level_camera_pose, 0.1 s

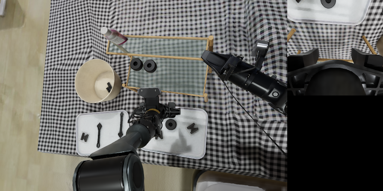R 3 565 188, -82 1 58, -1 -100 0, 9. L -166 739 62, -5 94 35, -100 -6 1, 75. Camera 931, -30 95 13, 95 30 0
R501641297418501558499400500009 L459685266495594535400494501075

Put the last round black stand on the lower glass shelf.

R500641297418501558499400500000 L459696259495592538400494502075
